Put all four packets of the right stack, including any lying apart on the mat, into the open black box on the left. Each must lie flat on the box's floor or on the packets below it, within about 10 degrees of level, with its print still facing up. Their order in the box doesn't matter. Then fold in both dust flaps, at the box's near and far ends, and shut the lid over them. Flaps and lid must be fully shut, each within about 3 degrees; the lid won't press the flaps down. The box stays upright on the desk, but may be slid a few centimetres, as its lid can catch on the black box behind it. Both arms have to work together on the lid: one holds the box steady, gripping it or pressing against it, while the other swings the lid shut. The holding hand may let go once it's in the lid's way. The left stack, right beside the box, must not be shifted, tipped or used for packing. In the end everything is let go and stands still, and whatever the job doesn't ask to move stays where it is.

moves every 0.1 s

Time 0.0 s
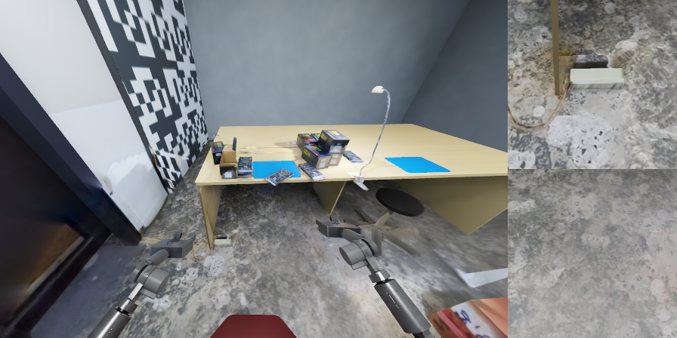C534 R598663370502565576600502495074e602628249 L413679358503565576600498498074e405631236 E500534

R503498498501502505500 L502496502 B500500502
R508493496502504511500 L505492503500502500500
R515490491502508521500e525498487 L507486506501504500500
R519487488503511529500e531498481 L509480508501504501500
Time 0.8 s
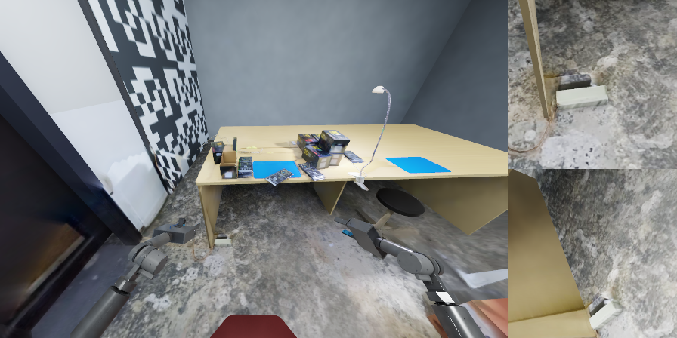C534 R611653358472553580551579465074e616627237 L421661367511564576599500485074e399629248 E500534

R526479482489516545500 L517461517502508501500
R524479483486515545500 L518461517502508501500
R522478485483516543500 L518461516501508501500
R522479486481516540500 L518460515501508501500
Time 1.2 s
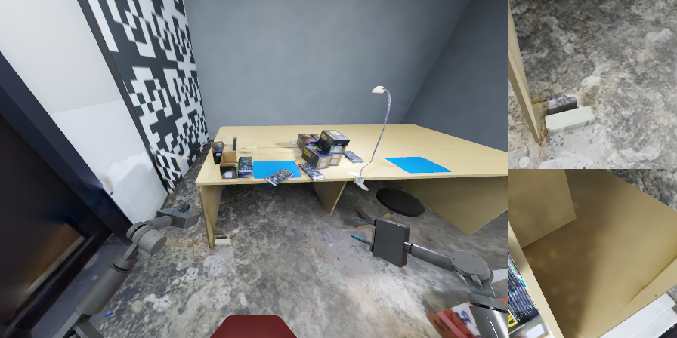C534 R621645350457548577480578440074e623624238 L428644374519563575597502474074e395624262 E500534

R521480487479517538500 L519459514502509501500
R519481488477518537500 L519459512502509501500
R517481490476519534500 L518459510501508501500
R516481490474520533500 L519458508501509502500
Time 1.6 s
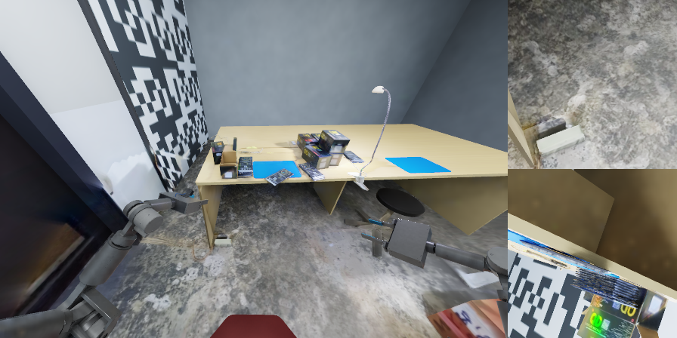C534 R628638345451549572429525435074e629621241 L435626379527563573592504462074e394616275 E500534

R515482491473522532500 L519458506502509502500
R514483492473523530500 L519457505502509501500
R513483492473524528500 L519458503501509501500
R512483493472525527500 L519458501501509501500
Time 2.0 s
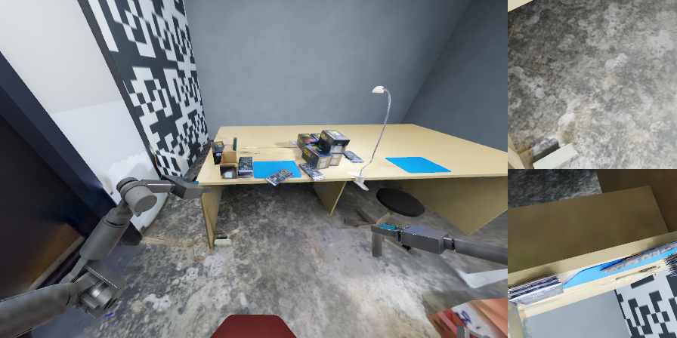C534 R633631341451556567413461470074e634617245 L443608381535562570587507450074e393605287 E500534

R511484494472527526500 L519457498502509501500
R510484495473528525500 L519457497502508501500
R510484495473529525500 L519458496502509501500
R510484495473530524500 L519459495501509502500
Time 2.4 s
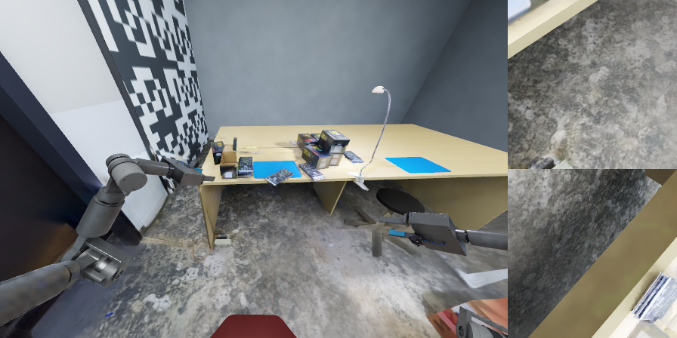C534 R637625338455565561438428531074e638612252 L451589380543561566580509440074e394593297 E500534

R508485496474531523500 L518461496501508502500
R508485496475531522500 L517462496502508501500
R507487497479526518500 L514470496501507500500
R506488497483522515500 L511476497501505501500
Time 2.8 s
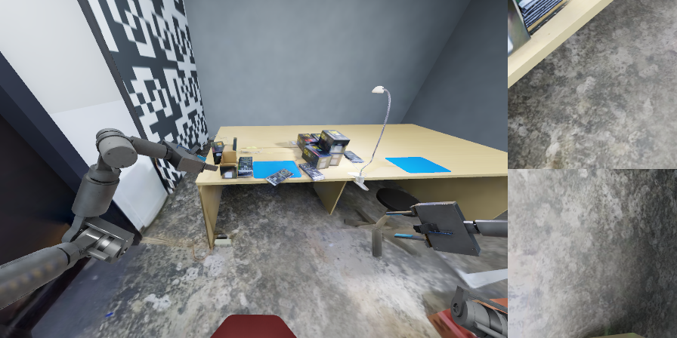C534 R639621337458572555481433572074e640607259 L456576379548561563573511433074e396582303 E500534

R505491498488516510500 L508484497501503501500
R504494499493509505500 L506489498501503500500
R502496500497504502500 L504496499
R501498500 L502499499
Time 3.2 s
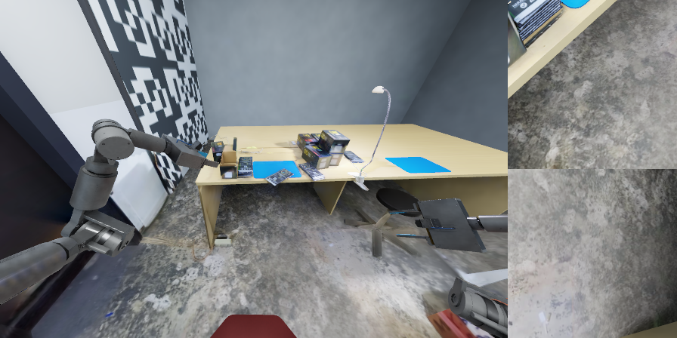C534 R640619336459575553500442582074e640605263 L458571378550561562571512431074e397578304 E500534

R502499500
R502498500
R502498500
R502499500 L501501499
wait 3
B505501500
B510502500
B514504500
B517505500
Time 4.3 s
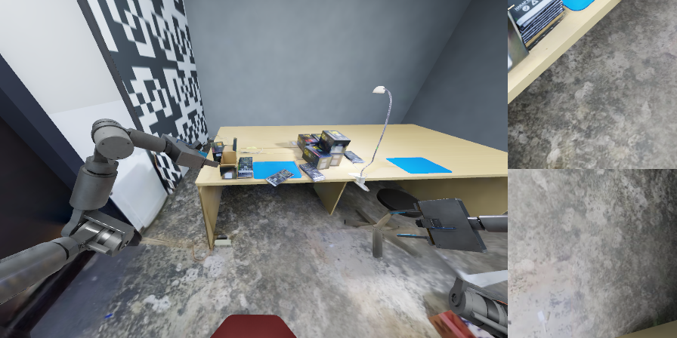C534 R640623339459575552499442582074e640609265 L457576379550561562571512431074e397582304 E500534

B517506500
B518505500
B518505500
B518505500
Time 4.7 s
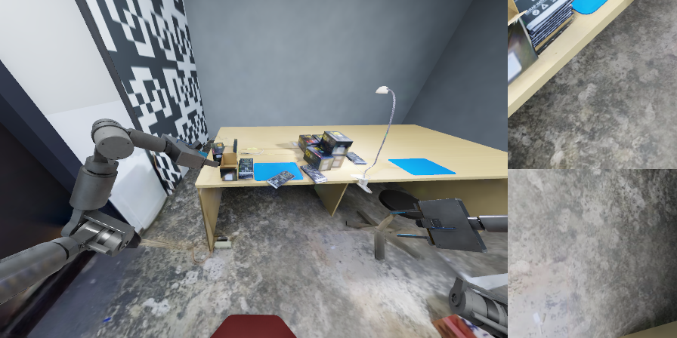C534 R638623336459575553500442582074e638609263 L456575378550561562571512430074e394582304 E500534

B517506500
B517506500
B517506500
B517505500
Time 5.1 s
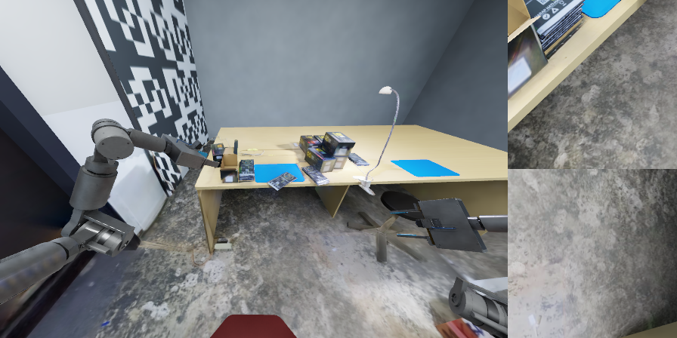C534 R638622338459575552499442582074e639608265 L456574378550561562572512431074e395581304 E500534

B518505500
B518505500
B518506500
B518506500
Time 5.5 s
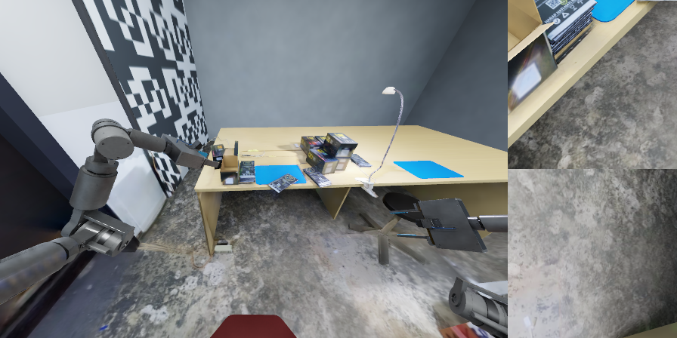C534 R636622338459575553500442582074e636608264 L455575380550561561571512430074e393581306 E500534

B517506500
B517505500
B517505500
B517505500
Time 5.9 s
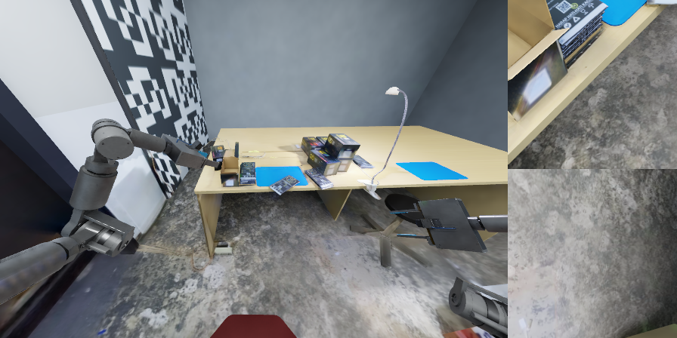C534 R637622337459575552500442582074e637608263 L455575378550561562571512431074e394581304 E500534

B518506500
B518506500
B518506500
B518505500
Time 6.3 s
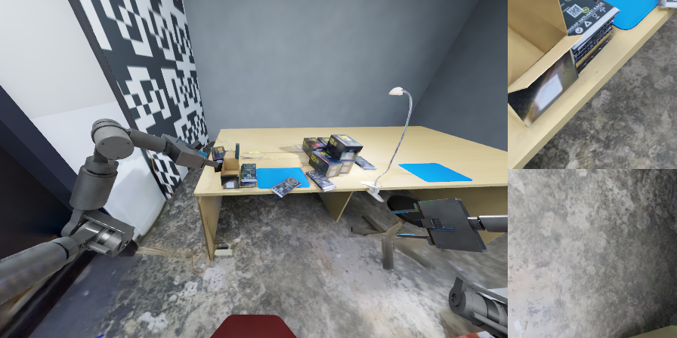C534 R636622334460575553501442582074e636608260 L455574377551561561570512430074e393581304 E500534

B517505500
B517505500
B517506500
B517506500
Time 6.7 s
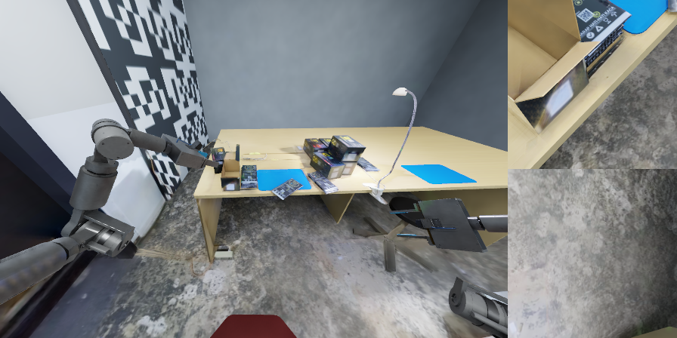C534 R638622337459575553500442582074e638608263 L456575379550561561571512430074e394581305 E500534

B518506500
B518505500
B518505500
B517505500
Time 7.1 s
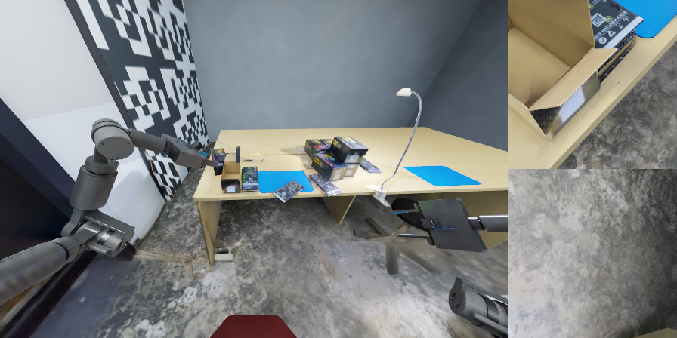C534 R636622336459575552500442582074e637608263 L454575377550561562571512431074e393581303 E500534

B517506500
B517506500
B517506500
B518505500
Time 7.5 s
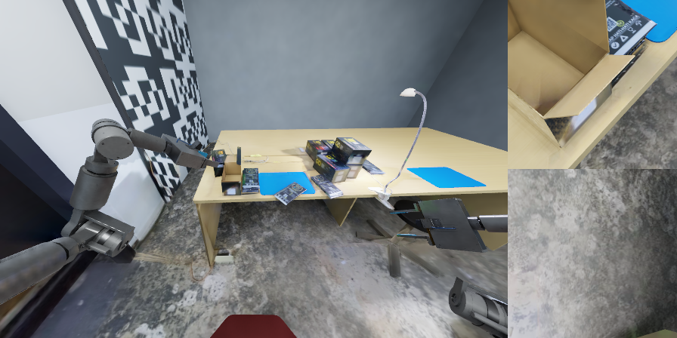C534 R638625337459575553500442582074e638611264 L457577380550561561571512430074e395584306 E500534

B518505500
B518505500
B518505500
B517506500
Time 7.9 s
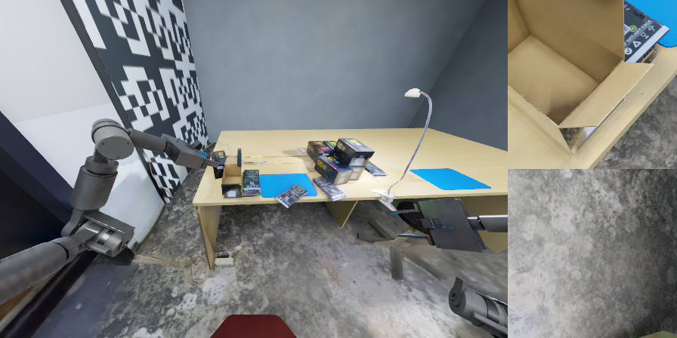C534 R639624338459575553500442582074e639610264 L457577380550561562571512430074e396583306 E500534

B517506500
B517506500
B517505500
B518505500
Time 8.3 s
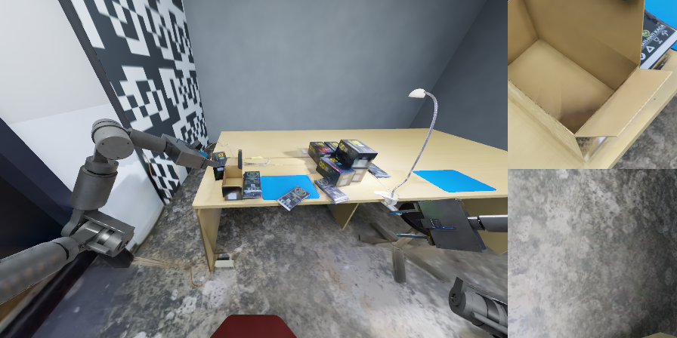C534 R639623338459575552499442582074e640609265 L456575378549561562572512431074e396582303 E500534

B518505500
B518506500
B518506500
B517506500
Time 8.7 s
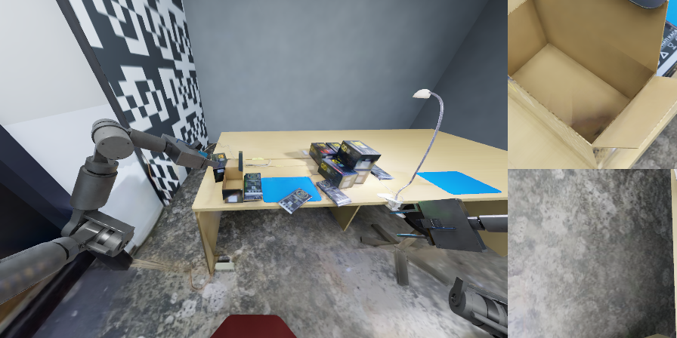C534 R634625339459575553500442582074e634611265 L452577380550561561571512430074e391584307 E500534

B517505500
B517505500
B517505500
B518506500
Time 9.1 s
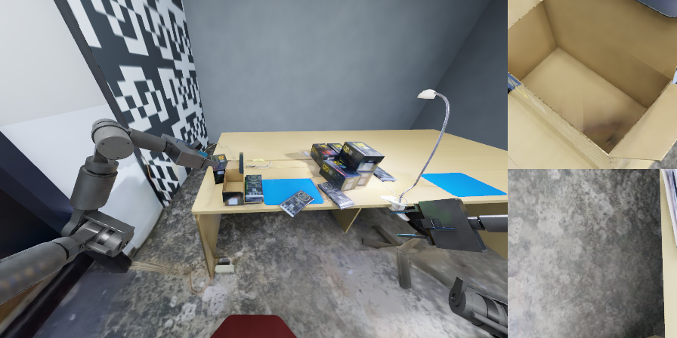C534 R638622335459575553500442582074e638608262 L456575377550561562571512430074e395581303 E500534

B518506500
B518506500
B517505500
B517505500
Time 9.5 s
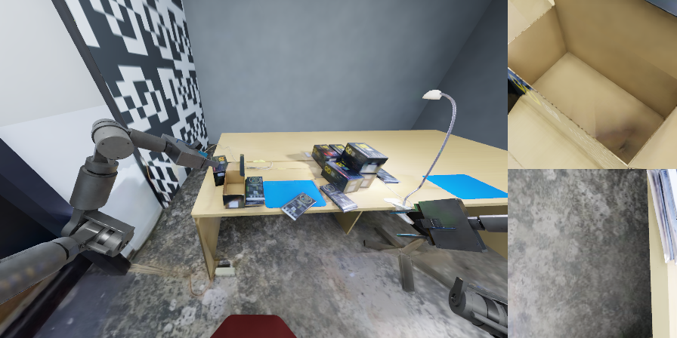C534 R641625339459575553500442582074e641611265 L459578381550561562571512430074e398584307 E500534

B517505500
B517506500
B518506500
B518506500
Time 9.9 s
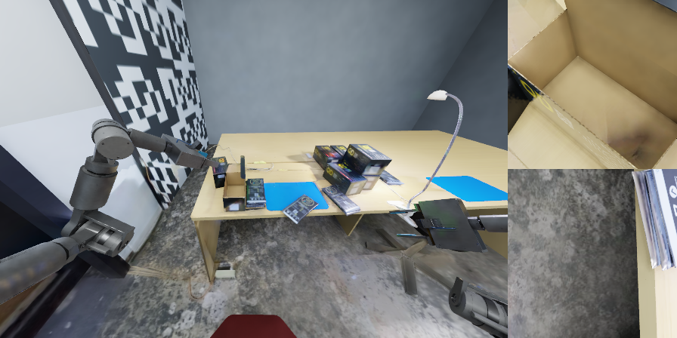C535 R639629333459575553500442582074e639615259 L457581375550561562571512430074e395588301 E500534

B518505500
B518505500
B517505500
B517506500
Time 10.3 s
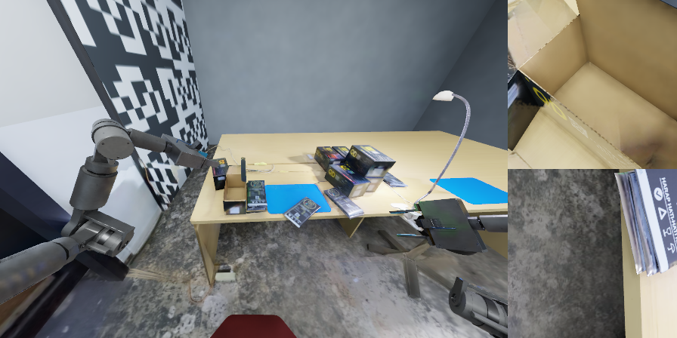C534 R638622337459575553500442582074e638608264 L456575379550561561571512430074e395581306 E500534

B517506500
B517506500
B518505500
B518505500
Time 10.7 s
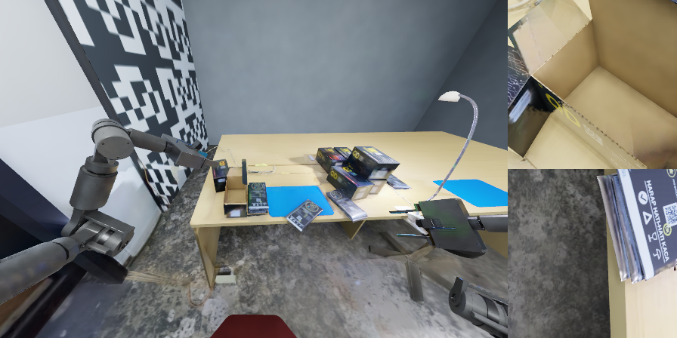C534 R637620334459575553500442582074e637606261 L456572376550561561571512430074e394579303 E500534

B518505500
B518506500
B517506500
B517506500
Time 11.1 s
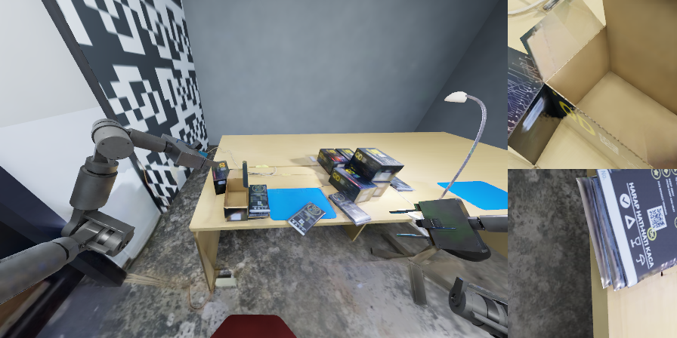C534 R637623335460575553501442582074e637610261 L456576378551561561570512430074e394582305 E500534

B517505500
B517505500
B518505500
B518506500
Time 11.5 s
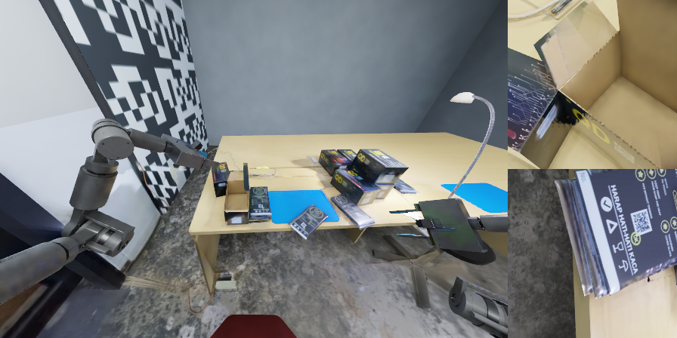C534 R638621336459575552500442582074e638607263 L456573377550561562571512431074e395580303 E500534

B518506500
B518506500
B517505500
B517505500
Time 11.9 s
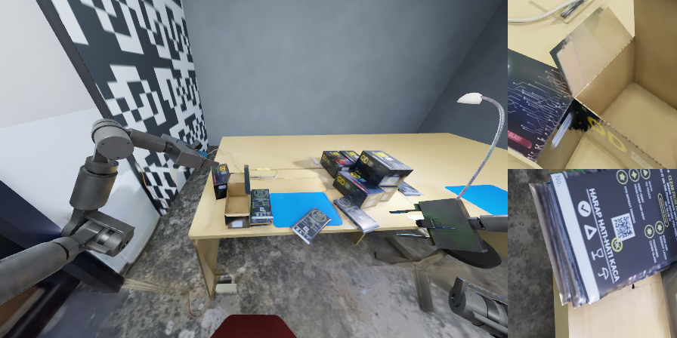C534 R638623335460575553501442582074e637609262 L456576378551561561570512430074e394582305 E500534

B517505500
B517506500
B518506500
B518506500
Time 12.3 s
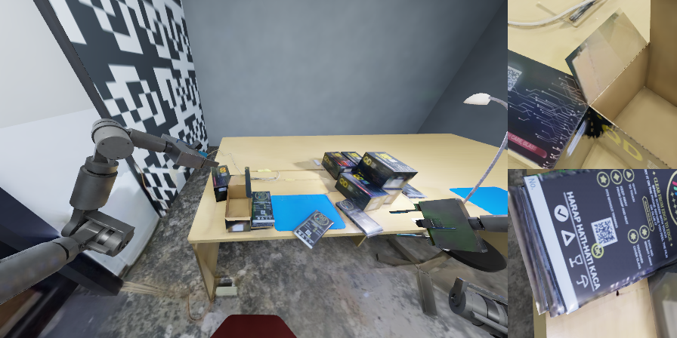C534 R639622338459575552499442582074e639608265 L456574378550561562571512431074e396581304 E500534

B518505500
B518505500
B517505500
B517506500
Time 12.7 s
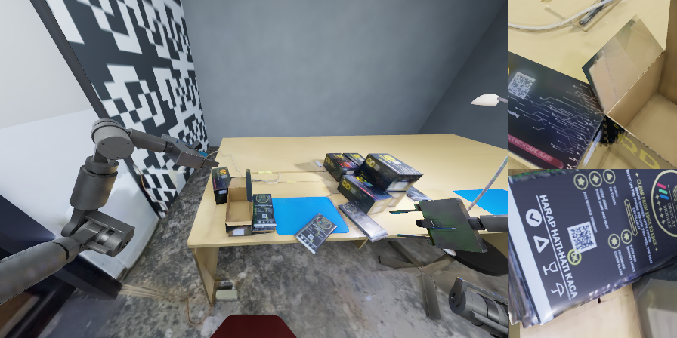C534 R641617334460575553501442582074e640603261 L459569377551561561570512430074e397576304 E500534

B517506500
B517506500
B518505500
B518505500
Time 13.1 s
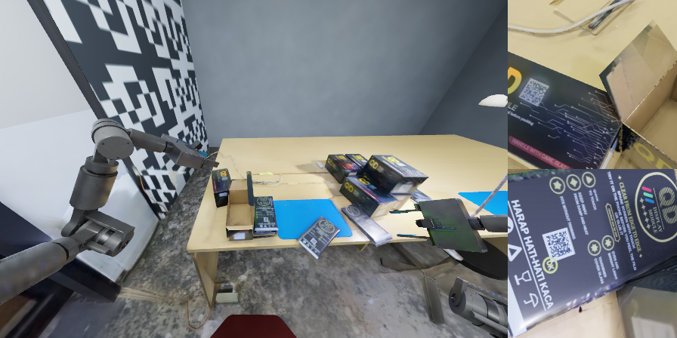C534 R639621339459575552499442582074e640607265 L457573379550561562572512431074e396580304 E500534

B518505500
B517506500
B517506500
B517506500
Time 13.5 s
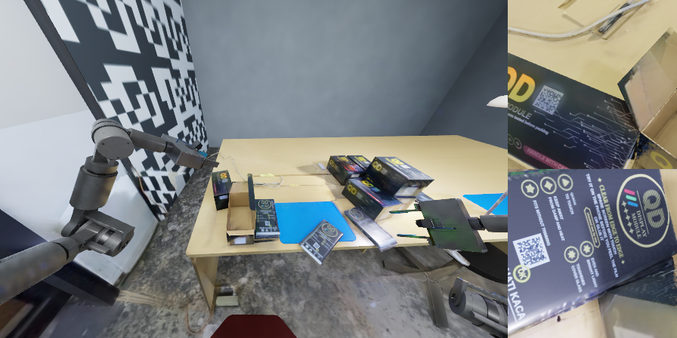C535 R639624334459575553500442582074e639610261 L458576376550561561571512430074e396583303 E500534

B518505500
B518505500
B518505500
B517505500
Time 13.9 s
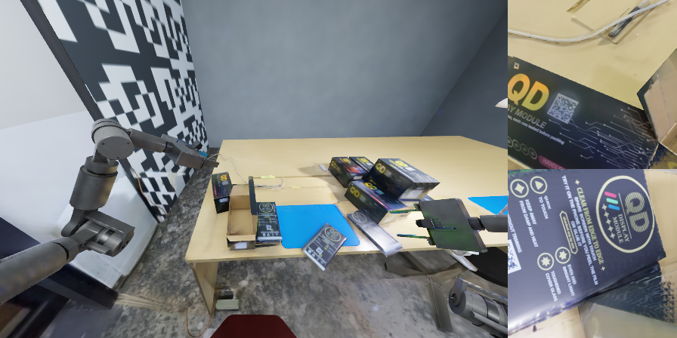C534 R642622332459575553500442582074e642608258 L461574374550561561571512430074e399581300 E500534

B512504500
B508503500
hold
hold
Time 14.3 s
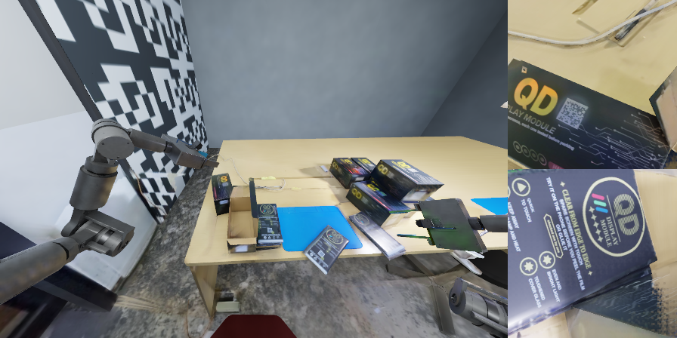C535 R634625335459575552500442582074e634611261 L452577376550561562571512431074e391584302 E500534

hold
hold
R498501506
R496503512501500498500
R492506523502499494500
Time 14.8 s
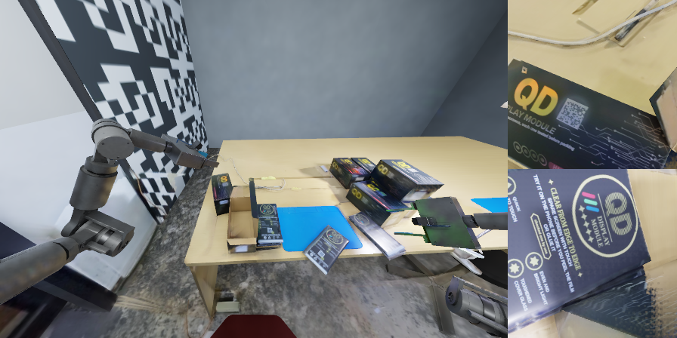C535 R633625337460575553499442582074e633611262 L452577376550561562571512431074e391584302 E500534

R490509532502499493500
R487511542503498492500
R484513549503498490500
R483513550503498489500
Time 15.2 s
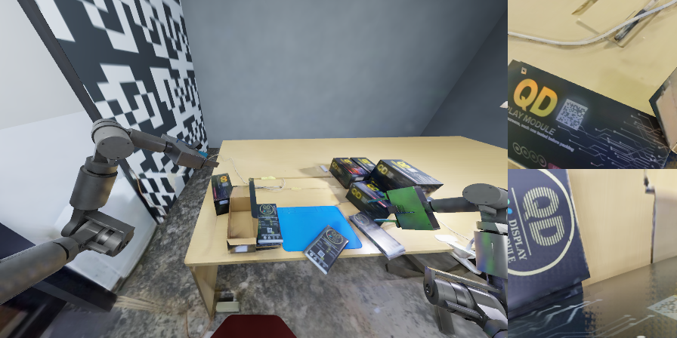C535 R628630355469577555490440579074e627610270 L452577376550561562571512431074e391584302 E500534

R483513550503497489500
R486511543503498491500
R488508537503499492500
R491506526502499495500
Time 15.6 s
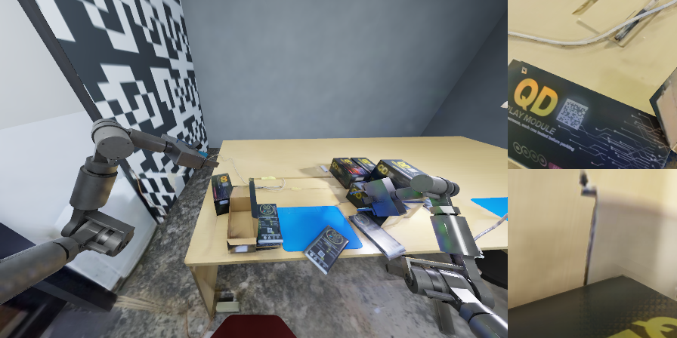C535 R621636375479579558478439576074e618608279 L452577376550561562571512431074e391584302 E500534

R494504516501499497500
R497502507
R499500502
hold
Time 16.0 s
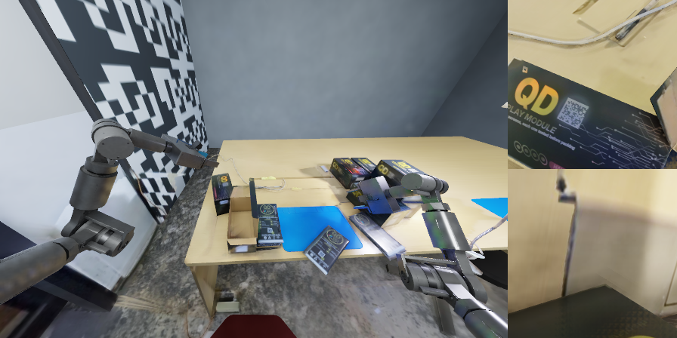C535 R620636378481579558476439575074e617607281 L452577376550561562571512431074e391584302 E500534

hold
R499505502
R499510505
R498517507
R497522509
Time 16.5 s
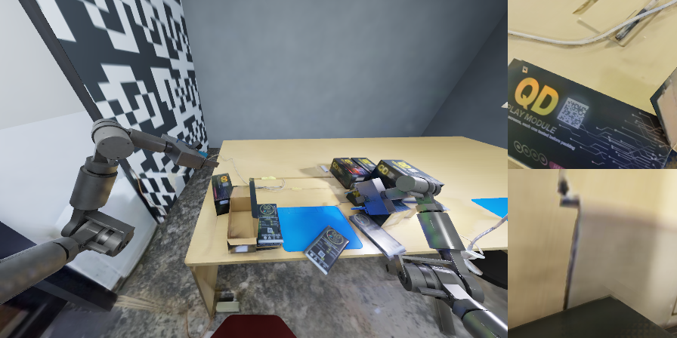C535 R620642381481579559476438575074e616608281 L452577376550561562571512431074e391584302 E500534

R497521507
R498518504
R500512497
R502507492
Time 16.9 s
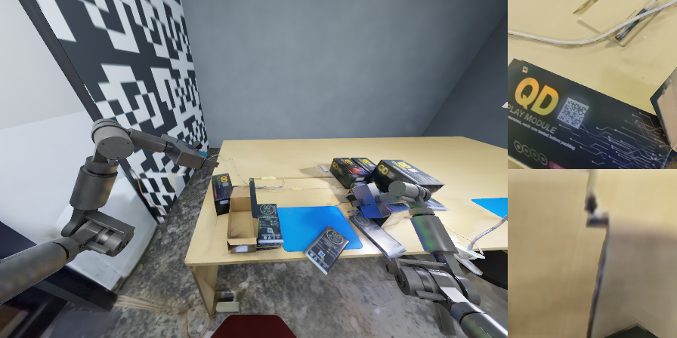C535 R619648382481579559476438575074e615610280 L452577376550561562571512431074e391584302 E500534

R506503483
R508501475
R509502473
R509502472
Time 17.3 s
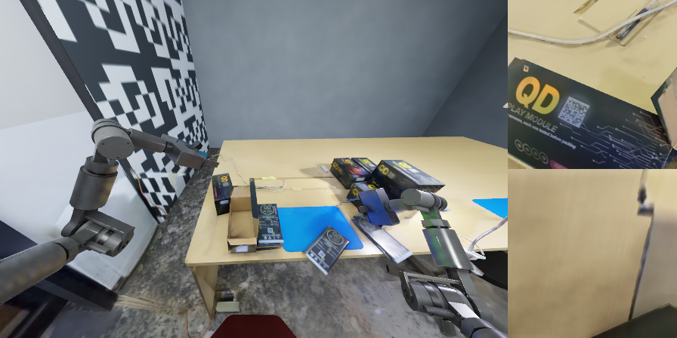C534 R626645372481578560477437575074e619612273 L455574378551561561570512430074e393581305 E500534

R507502478
R505503484
R502502491
R501502497
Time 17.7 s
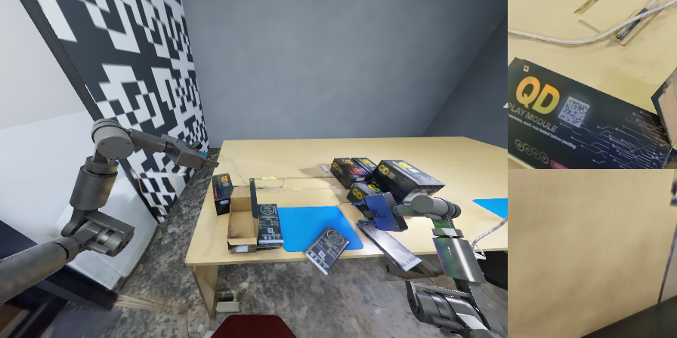C534 R628645367481578560477437574074e620615269 L455574378551561561570512430074e393581305 E500534

R501502498
R500502498
R500502499
hold
R500501498
R500501498
R500502499
R500502499
hold
R500494500
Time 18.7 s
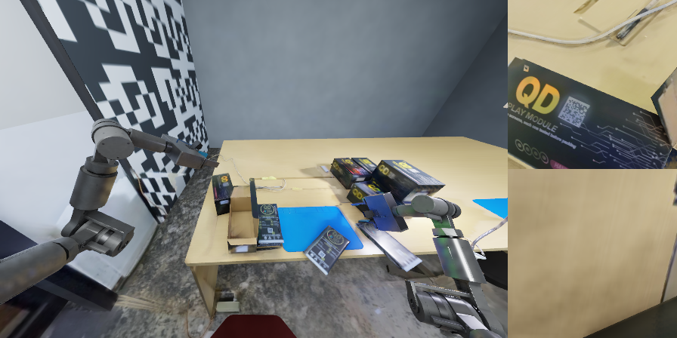C534 R628645367481578560477437575074e620615269 L455574378551561561570512430074e393581305 E500534

R500487500
R501474497501500500500
R501464494502499500500
R507476472506497502500
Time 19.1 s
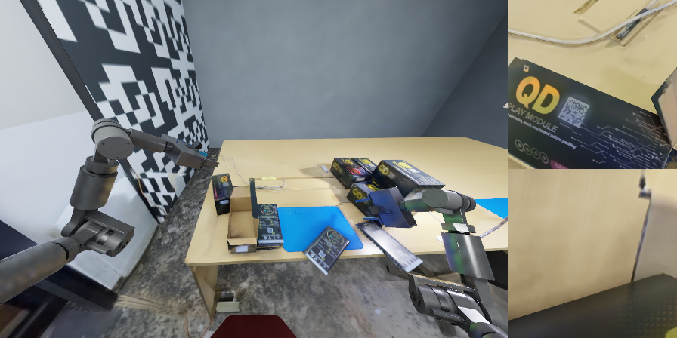C534 R628635363480577561476436573074e622613268 L455574378551561561570512430074e393581305 E500534

R513489451509495504500
R515497442508495504500
R514495442508495504500
R514495442508495504500
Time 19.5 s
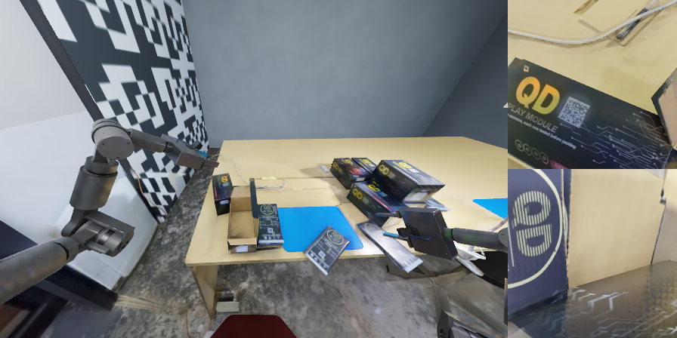C534 R634632338470567568474426562074e626621248 L455574378551561561570512430074e393581305 E500534

R514495442508495504500
R514495443508495504500
R514495443509495505500
R512496451507495504500
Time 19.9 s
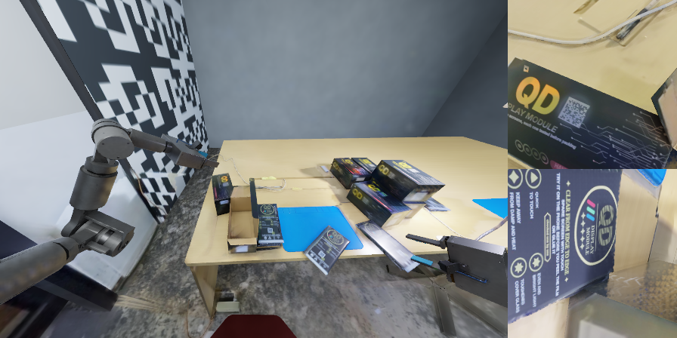C534 R640629313461555573474417549074e627624230 L455574378551561561570512430074e393581305 E500534

R510496458506496503500
R507496471505498502500
R505498481503499502500
R502499491
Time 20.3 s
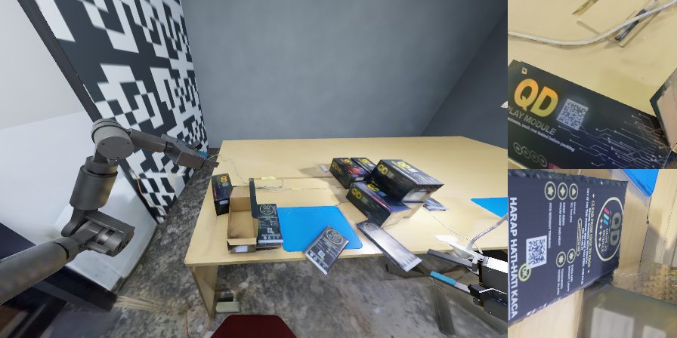C535 R640631302456550575475413543074e625627223 L452577376550561562571512431074e391584302 E500534

R501499498
hold
hold
hold
R503503501502501501468
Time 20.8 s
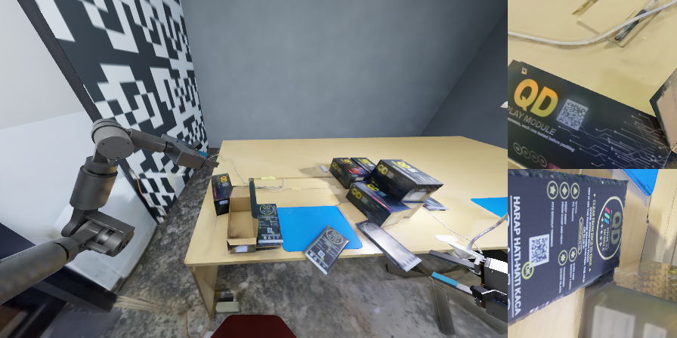C535 R640631302456549575475413542063e625627223 L452577376550561562571512431074e391584302 E500534

R505506501504502502468
R510512502508503505491
R515518502512504507500
R518524503516506509500e488505489
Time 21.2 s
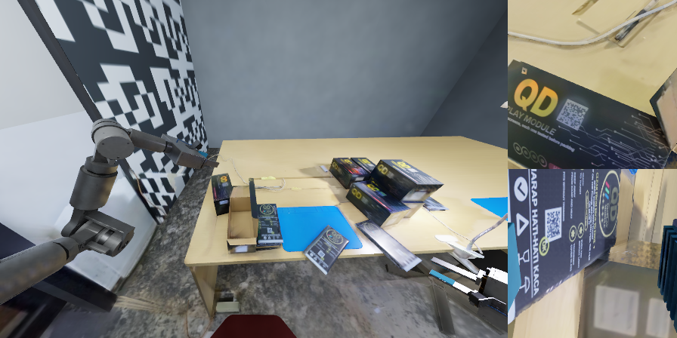C535 R645638303457533584484406529044e621629223 L452577376550561562571512431074e391584302 E500534

R521528503518508510500e492503488
R513532502518508510500
R503533504519507509500
R496522514512505506500e497502502
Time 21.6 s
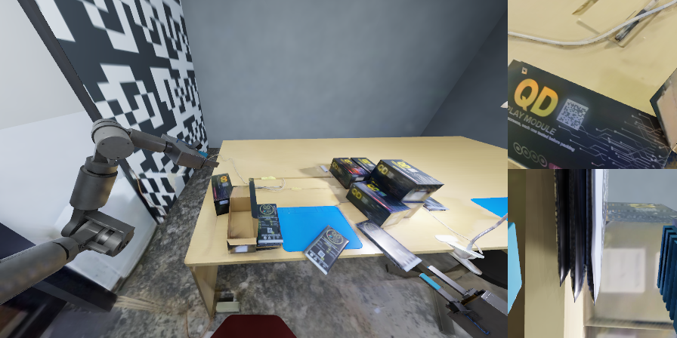C535 R649651305464504593498400504044e618631222 L452577376550561562571512431074e391584302 E500534

R492510522506503504500e497501503
R491504523503501501500
R490500524
R493499520
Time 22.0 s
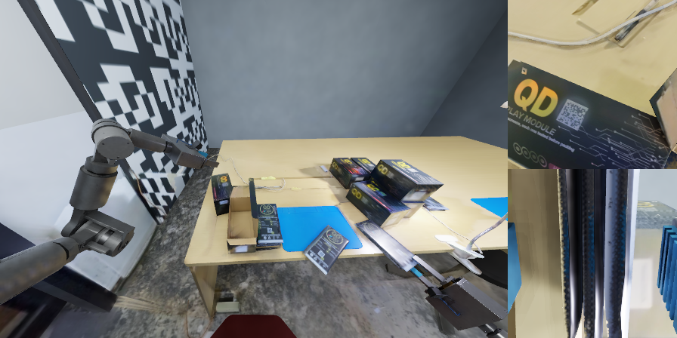C535 R646653314465500594500400500044e616632225 L452577376550561562571512431074e391584302 E500534

R494500514e503498494
R497500507500500501460e505497490
R500501501499500501460
R500500500500500500480
